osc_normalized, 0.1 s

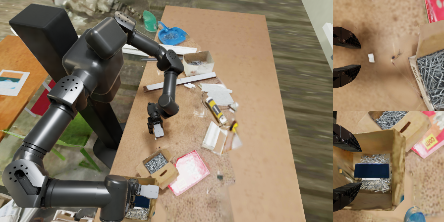R 271 -467 180, 0 0 -100, 14 -99 0, 71. L 260 -61 63, 0 0 -100, -86 -50 0, 38. Camera 448 -538 1126, -13 52 -85, 97 24 0

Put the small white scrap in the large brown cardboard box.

[0.002, 0.078, 0.031, -0.001, -0.002, 0.029, -0.37, -0.001, 0.042, 0.017, 0.000, 0.004, -0.015, 0.46]
